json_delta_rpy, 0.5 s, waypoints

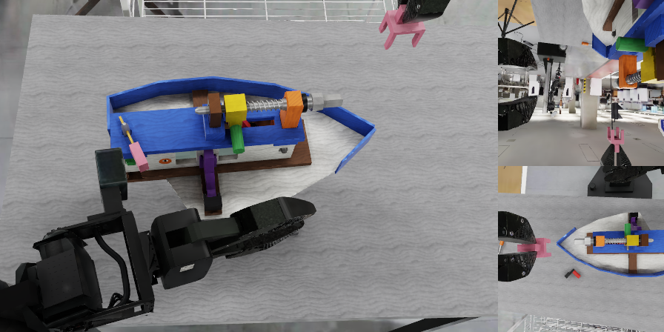R 515 -225 440, 0 -1 -100, 100 10 0, 10. L 333 -113 308, 27 -95 -14, 7 -13 99, 36. Camera 153 3 867, 40 -10 -91, -6 -99 8

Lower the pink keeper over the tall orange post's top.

{"right": {"position": {"x": -20.1, "y": 96.1, "z": -52.6}, "rotation": {"roll": -0.3, "pitch": -0.1, "yaw": -1.7}, "grip": 0.00}, "left": {"rotation": {"roll": -0.1, "pitch": 0.0, "yaw": 0.0}, "grip": 0.36}}
